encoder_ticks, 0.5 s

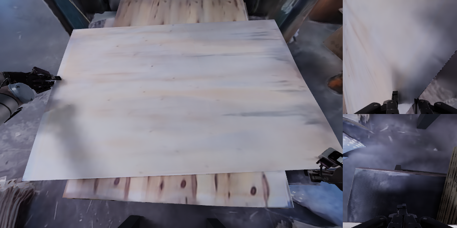R joints 45 -91 132 -137 -83 -48, 412 -505 91, 17 1 -99, -8 100 0, 0. L joints 112 -35 64 -138 -137 -26, 808 600 98, 50 -58 -64, -42 48 -77, 24. Camera 398 8 665, 39 2 -92, 3 -100 -1
2564,1016,3552,486,1106,1499,0,3327,1646,2771,477,491,1751,24

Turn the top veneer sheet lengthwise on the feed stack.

2597,1066,3500,488,1106,1484,0,3335,1581,2909,374,505,1706,0
